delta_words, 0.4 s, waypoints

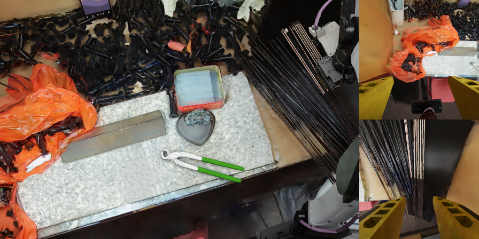R 365 894 398, 20 97 13, 86 -24 44, 47. L -398 724 96, -14 88 46, 95 -1 32, 94. Camera 1048, 0 95 30, 100 0 0

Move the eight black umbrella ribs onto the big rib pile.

R down 8 near 3 tipnear 1 open 1
